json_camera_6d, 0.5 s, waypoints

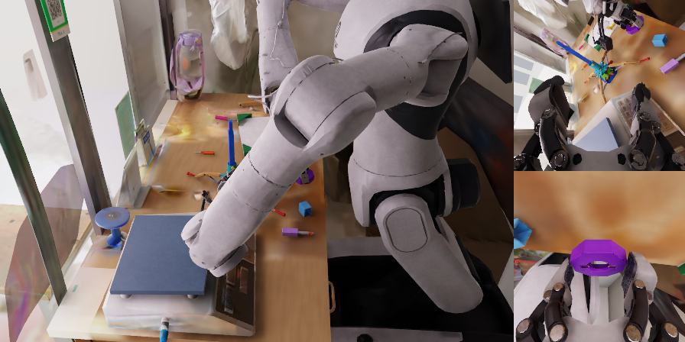R 139 10 1320, 26 77 58, -11 -57 81, 68. L -23 37 988, 22 -36 91, 65 75 14, 80. Camera 825, 0 -82 -58
{"right": {"position": [0.139, 0.010, 1.320], "rotation": [-0.959, 0.277, 0.064, -0.111, -0.572, 0.812], "gripper": 0.068}, "left": {"position": [-0.023, 0.037, 0.988], "rotation": [0.732, -0.556, -0.394, 0.646, 0.750, 0.142], "gripper": 0.080}}

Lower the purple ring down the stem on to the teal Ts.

{"right": {"position": [0.103, -0.041, 1.188], "rotation": [-0.986, -0.005, -0.168, -0.161, -0.267, 0.950], "gripper": 0.048}, "left": {"position": [-0.023, 0.037, 0.988], "rotation": [0.733, -0.555, -0.394, 0.646, 0.750, 0.144], "gripper": 0.080}}
